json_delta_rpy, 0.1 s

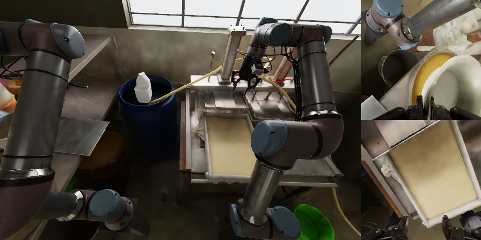R 529 -212 469, -28 13 -95, -42 -91 0, 55. L 209 609 521, -41 32 -85, -67 53 52, 11. Camera -128 57 934, 67 4 -74, 9 -100 2

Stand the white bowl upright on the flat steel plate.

{"left": {"position": {"x": 23.3, "y": -0.8, "z": -17.3}, "grip": 0.00}}
